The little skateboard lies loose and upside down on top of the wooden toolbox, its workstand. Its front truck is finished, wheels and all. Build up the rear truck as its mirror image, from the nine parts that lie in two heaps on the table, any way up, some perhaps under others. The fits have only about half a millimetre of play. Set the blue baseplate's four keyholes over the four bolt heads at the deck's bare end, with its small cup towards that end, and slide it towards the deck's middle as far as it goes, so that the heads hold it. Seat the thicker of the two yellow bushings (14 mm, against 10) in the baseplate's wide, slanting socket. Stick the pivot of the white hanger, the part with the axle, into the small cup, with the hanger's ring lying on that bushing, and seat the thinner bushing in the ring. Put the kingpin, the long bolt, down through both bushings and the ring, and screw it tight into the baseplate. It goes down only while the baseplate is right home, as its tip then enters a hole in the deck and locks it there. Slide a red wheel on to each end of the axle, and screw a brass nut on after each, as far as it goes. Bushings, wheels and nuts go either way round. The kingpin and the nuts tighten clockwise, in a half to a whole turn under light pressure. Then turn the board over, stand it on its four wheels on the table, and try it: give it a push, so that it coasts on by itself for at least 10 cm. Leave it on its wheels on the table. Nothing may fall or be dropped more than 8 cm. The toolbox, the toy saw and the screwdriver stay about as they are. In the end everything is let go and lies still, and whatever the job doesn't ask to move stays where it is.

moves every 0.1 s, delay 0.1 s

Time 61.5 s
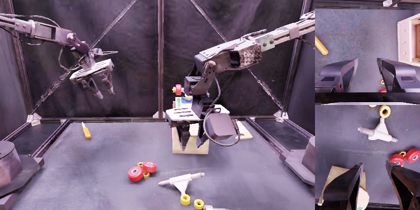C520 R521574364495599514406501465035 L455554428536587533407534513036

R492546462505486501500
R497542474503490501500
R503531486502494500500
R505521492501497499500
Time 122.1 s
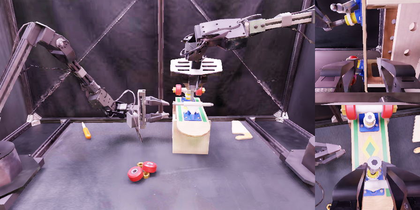C520 R529546420504575566600500494021 L512570433600500494500400499036

R500505498
R501505499
R500505499
R500506499
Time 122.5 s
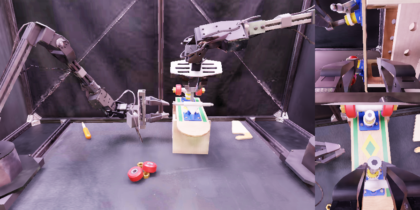C520 R529547420504575566600500494021 L512570433600500494500400499036

R500505499
R500505499
R501503499
R501502499
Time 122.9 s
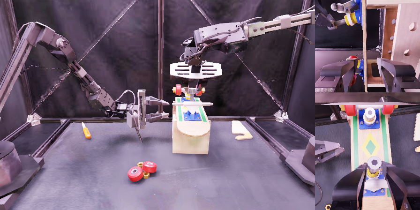C520 R529548420504575566600500494021 L512570433600500494500400499036

hold
hold
hold
hold
hold
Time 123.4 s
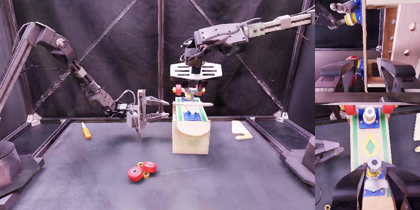C520 R529549419504575566600499494021 L512570433600500494500400499036

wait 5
R500501500
hold
R500502499
hold
hold
hold
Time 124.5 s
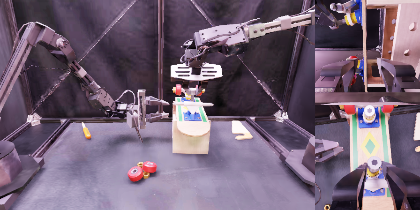C520 R529549419504575566600499494021 L512570433600500494500400499036

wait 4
R500498500499500500490
R500497501
R500494502
R499492503498500501490
R499491503
R499491503
R499493503
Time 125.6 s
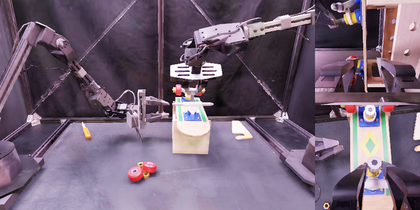C520 R529549419504576565600498495021 L512570433600500494500400499036

R500496502
R499498502
R499500501
R500501501
R501501502
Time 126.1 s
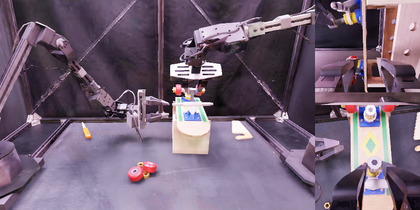C520 R529549419504576565600499495021 L512570433600500494500400499036

R501500502
R501501502
R501500502
R501500502
R501500502
hold
R501500501
R501500500
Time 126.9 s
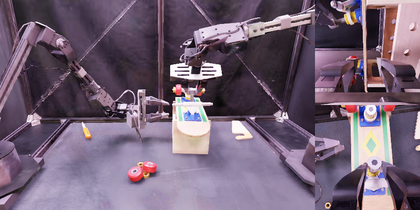C520 R529549419504576565600500495021 L512570433600500494500400499036

R501501499
R501502499
R501504499
R500504499500499499490
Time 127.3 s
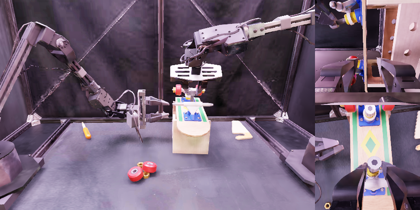C520 R529550419504576564600500494021 L512570433600500494500400499036

R500505498
R500506498
R501508498
R500508498
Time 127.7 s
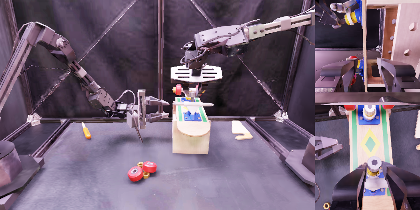C520 R529551419504577564600500494021 L512570433600500494500400499036

R500507498
R499506498
R500505498
R500503499
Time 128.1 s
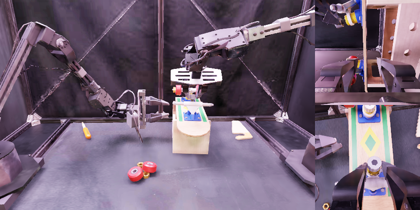C520 R529553418504577564600500494021 L512570433600500494500400499036

R499502499
hold
hold
hold
hold
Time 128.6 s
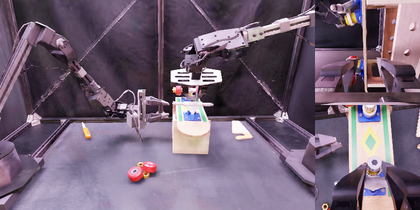C520 R529554418504577564600499495021 L512570433600500494500400499036

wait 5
R501499500500500501514 L503500499
R501499501500501501510 L507500499
R501498501499501501508 L514500497
R501498501 L521500494
R500495499 L525503492
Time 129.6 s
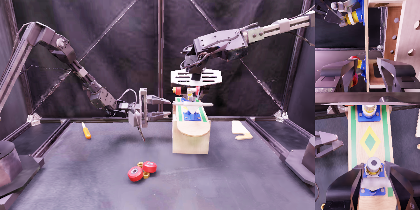C520 R529554418504576564600499495031 L514568434600499494499400497036

R499492497500500502500 L526505493
R498485491 L521509495
R496478486 L516509496
R495472483497495497500 L509507498
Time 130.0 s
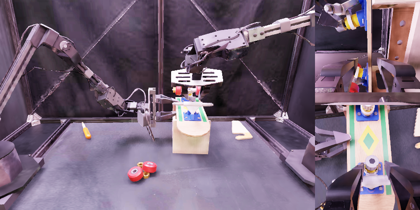C520 R530553417505576564600498494031 L522567432600499494499400497036

R496470482495490493500 L505507499
R498475488490479483500 L503507499
R498479493485471476500 L502508499
R498485498481464472500 L501509499
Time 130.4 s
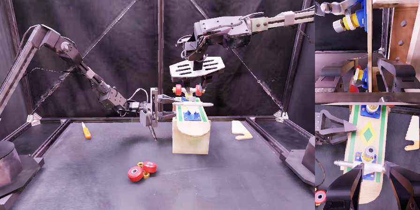C520 R529545411507580560597480515031 L524568432600499494499400497036

R500490503479461470500 L501505499
R500494506478458472500 L501504499499500500465
R499495506477456474500 L501501500499500500465
R499496507477455478500 L501500499500500499479
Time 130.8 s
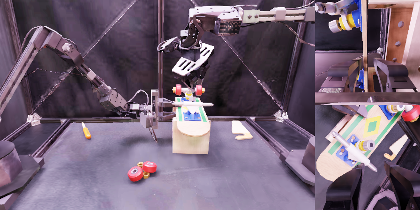C520 R530543410513587547566457562031 L524569432600500494499400498022

R499497506476454480500 L500502500500500500495
R498498507475452484500 L499503499500500501494
R498499507475451486500 L500502499500500501494
R498499508475450490500 L500503500
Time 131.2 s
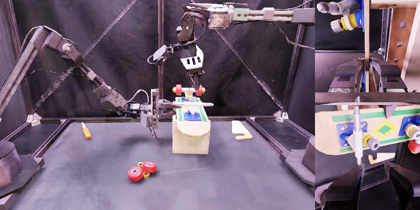C520 R531542412518594529493472596031 L524568432600498494498400499007

R498499508475450493500 L500504499
R498500507476449497500 L500504499
R498500507476448499500 L499504500
R498500506477447502500 L500504499
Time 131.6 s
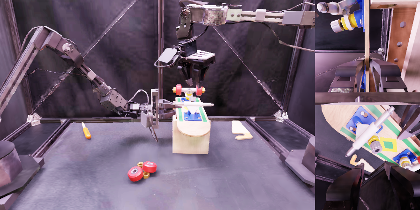C520 R532543415517598512431503572031 L524568432600498494498400499007

R498502506478447505500 L500505499
R498502505479447508500 L500504499
R497503505480447511500 L499504500
R497504505481447514500 L500504499
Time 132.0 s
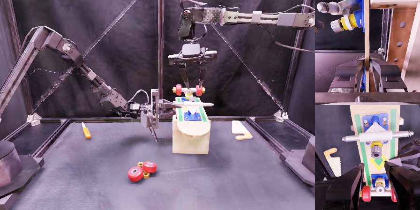C520 R532545417513599496401513506031 L524568432600498494498400499007

R497505503482446516500 L499504500
R498508501485452516500 L500505499
R498510500487457516500 L500504499
R499509498491471512500 L500505499
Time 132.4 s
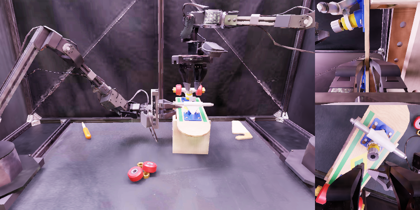C520 R530547419504598483419493442031 L524568432600498494498400499007

R499507498493483509500 L500504499
R499504498496493505500 L500504499
R499501499497498503500 L500504499
L500505499
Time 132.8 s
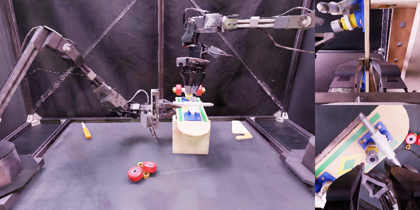C520 R530550418500597477435483426031 L524568432600498494498400499007

L500505499
L500504499
L500504499
L500504499
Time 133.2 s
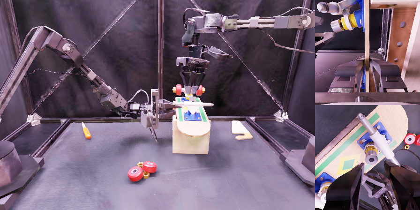C520 R530550418500597476435482426031 L524568432600498494498400499007

L500505499
L500504499
L500504499
L500504499
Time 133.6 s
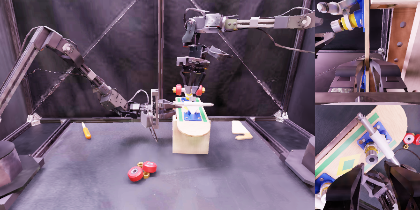C520 R530550418499597475435481427031 L524568432600498494498400499007

L500504499
L500504499
R501501500 L500504499
R500504499 L500504499
R501507499500501499500 L500504499
R500508498 L500504499
R500507498 L500504499
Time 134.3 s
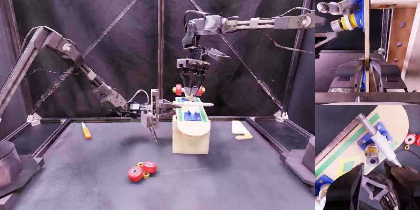C520 R530552418499597475435481427031 L524568432600498494498400499007

R499506497 L500504499
R499504498 L500504499
R500502498 L500504499
L500504499
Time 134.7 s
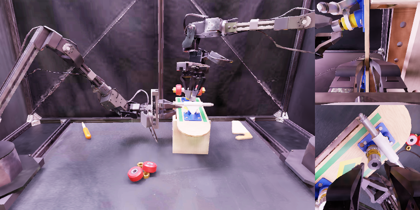C520 R530554418499597475434481427031 L524568432600498494498400499007

L499504500
R499499499 L500504499
R499498498 L500504499
R499498499500500501469 L500504499
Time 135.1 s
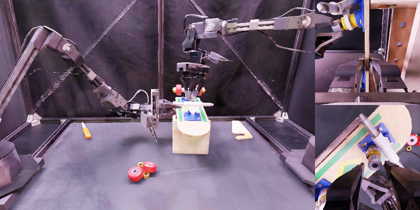C520 R530554418500597475434481427031 L524568432600498494498400499007

R499498498500500501469 L500504499
R499500499500500500480 L500504499
R499500498500499500480 L500504499
R499500499500499500480 L500504499
L500504499
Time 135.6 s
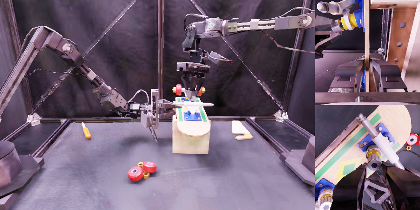C520 R530554418499597475434481427021 L524568432600498494498400499007

L500504499
R500500501500501500490 L500504499
R500501501 L500504499
R500501502500512497490 L499504500
R500501503500522494490 L499504500
R500501502499538490490 L500505499
R499502501499549487490 L500504499
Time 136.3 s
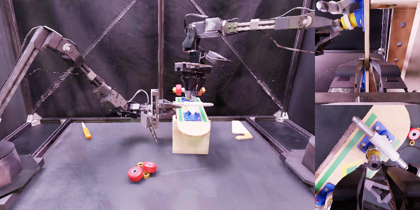C520 R530554417499597475420484442021 L524568432600498494498400499007

R499502501499555485490 L499505499
R499502501499557485490 L499505499
R499502502499558485490 L499504500
R498501502499558485490 L500504499
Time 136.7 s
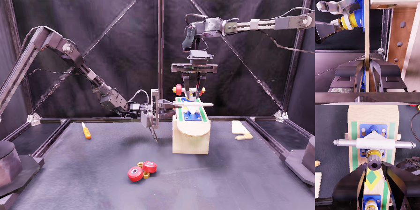C520 R531554417500597474400502508021 L524568432600498494498400499007

R499503501499558484490 L500505499
R499502502499558484490 L500504499
R498502503499558484490 L500504499
R498503503499558485490 L499505500
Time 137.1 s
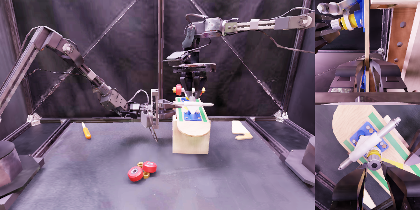C520 R531554416500596473436520574021 L524568432600498494498400499007

R498503504499558485490 L499504500
R499503505499559485490 L500504499
R500503505499559484490 L500504499
R499504505499559484490 L499505499
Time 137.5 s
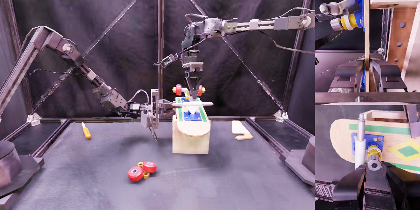C520 R530554415499596473509527596021 L524568432600498494498400499007

R500504505499559484490 L499505500
R501504505499559484490 L499504500
R501504505499560484490 L499505500
R501503504498560484490 L500504499
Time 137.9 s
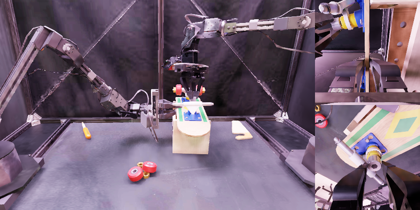C520 R529554415498596473570520569021 L524568432600498494498400499007

R501504504498560484490 L499504500
R501505505499561484490 L499504500
R502505506499561483490 L499504500
R502504505499561483490 L499505500
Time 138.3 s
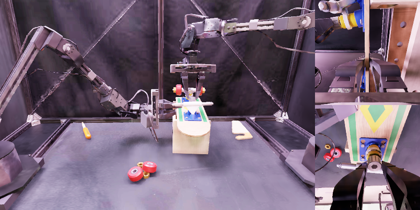C520 R528554415497596474600500491021 L524568432600498494498400499007

R503504505499561483490 L499503500
R503504504499561484490 L499504500
R503504504499560484490 L499505500
R503504503499559484490 L499504500
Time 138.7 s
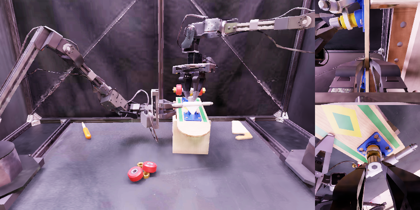C520 R528554416497597475564483425021 L524568432600498494498400499007

R503504503498556484490 L499505499
R503504503498553485490 L499504500
R503504503498547486490 L499504500
R504504503498543487490 L499504500
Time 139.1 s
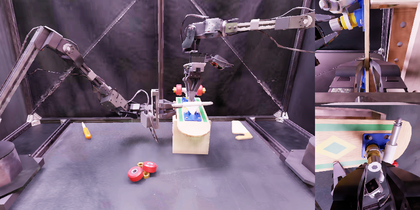C520 R528555417497597475496475403020 L524568432600498494498400499007

R503504502499532490490 L499504500
R503503502499523493490 L499503500
R503504502499512495490 L499504500
R503504502500505497490 L499504500
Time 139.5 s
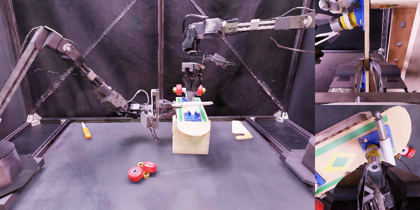C520 R529555417498597475459477412020 L524568432600498494498400499007

R503504502 L499504500
R502503502 L499505500
R503503502 L499505499
R502503502 L499504500
R503503502 L499504500
R502503502 L499504500
R502503502 L499504500
R502503501 L499503500
R502503501 L499504500
R502503501 L499505500
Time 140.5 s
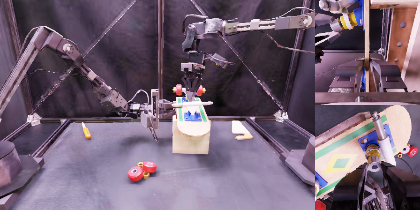C520 R529555417498597475456477413020 L524568432600498494498400499007

R502502501 L499503500
R502502501 L499504500
R502502501 L499504499
L499505499
L499504500
L499504500
L499504500
L499504499
L499504499
L498505500
L499504499
L499504500
L499504499
L499504500
L499504499
L499504499
R501500501500500500514 L499504499
R500501500500500500511 L499504500
R500500500500500500508 L499504499
R496496498 L499504499
R495493499 L499503500
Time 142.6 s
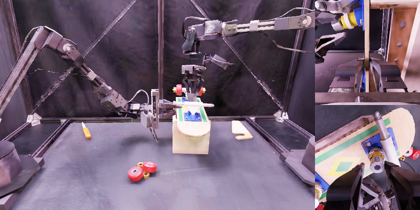C520 R531556417501597476456479413030 L524568432600498494498400499007

R494491501500500503500 L499504499
R494482503500500503500 L499503500
R494473506500500504500 L499504499
R494469506501493506500 L499504501
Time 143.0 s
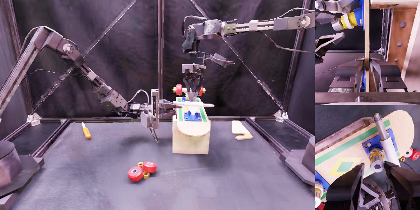C520 R531554418502597475456479413030 L524568432600498494498400499007

R495470505502485507500 L499504500
R495479500503468509500 L499504500
R496487496504455510500 L499504500
R497494493505446511500 L499505499
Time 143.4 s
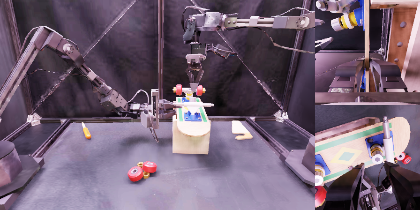C520 R532548420504597477480479404030 L524568432600498494498400499007

R497496489505441511500 L499504499
R498497486505439511500 L499503500
R499495485504439510500 L499504499
R498494485504439509500 L499503500
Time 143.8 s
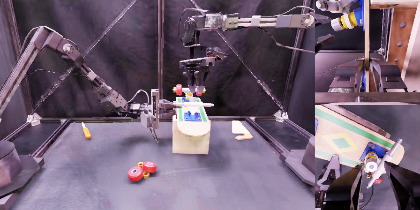C520 R533550418508599485552483416030 L524568432600498494498400499007

R498493485503438507500 L499504499
R498492485503438506479 L499504499
R497491484502438505479 L499504499
R496490484502439504489 L499504500
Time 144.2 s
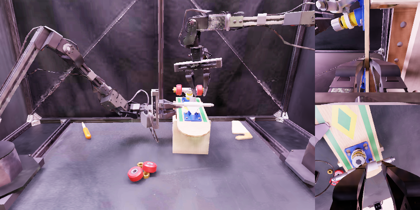C520 R535551414512599494596487477015 L524568432600498494498400499007

R495490484501439503500 L499505499
R494490484501438502500 L499504499
R493491484501438501500 L499504499
R492492484500438500500 L499504499
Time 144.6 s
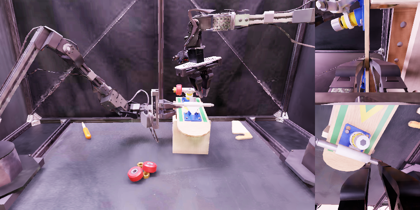C520 R537550409515599504585485551009 L524568432600498494498400499007

R491493484500439498500 L499504499
R490495484500439497500 L499504499
R489497483500438496500 L499505499
R487500483500438495500 L499505500
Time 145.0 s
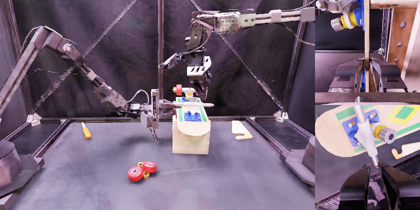C520 R537551406516598515524481595009 L524568432600498494498400499007

R487503484499439494500 L499504499
R486507484499440492500 L498504500
R485511484500440491500 L499504500
R485514485500439490500 L499504499
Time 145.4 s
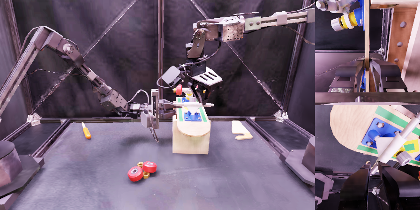C520 R535555403515596526449485585009 L524568432600498494498400499007

R484518485500439488500 L499504501
R485518488500446489500 L499504500
R486519489500453490500 L499504499
R489515491499468494500 L499504500
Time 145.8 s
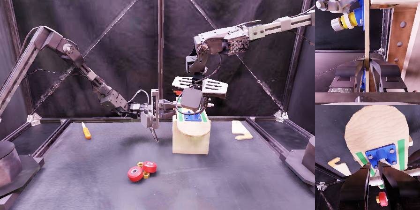C520 R533561401510593536405498531009 L524568432600498494498400499007

R491510492499480497500 L499503500
R492504493499490500500 L499503500
R492501493499495502500 L499504500
R494499496498498502500 L499504500
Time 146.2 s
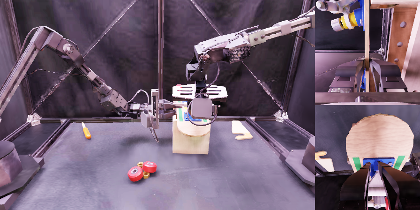C520 R532565401508592538401504510009 L524568432600498494498400499007

R494499498498498502500 L499504499
R495499501498498502500 L499504499
R495498504498498502500 L499505499
R495498505 L499504499
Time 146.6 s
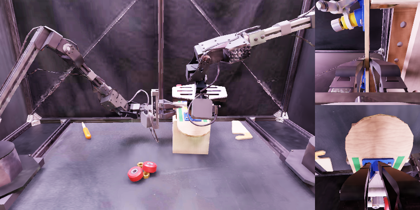C520 R531565401507592538400505508009 L524568432600498494498400499007

R495498505 L499503500
R495498506499500503500 L499504499
R496498506499501503500 L499504499
R496498507499501503500 L499504499
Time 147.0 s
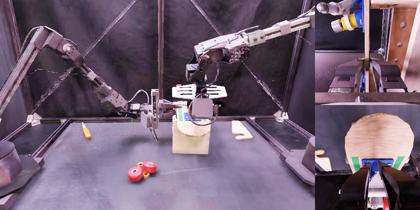C520 R531565402507592538400505506009 L524568432600498494498400499007

R496498507499501503500 L499504500
R497498507 L499504499
R497498507 L499503500
R497498506 L499504500
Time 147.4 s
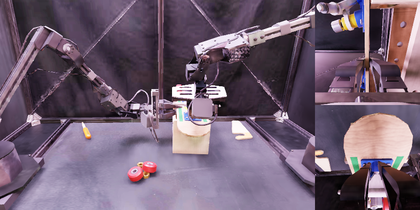C520 R531565402506592538400504506009 L524568432600498494498400499007

R498497506 L499505499
R499497505 L498504500
R499498504 L499504499
R499497504 L499504499
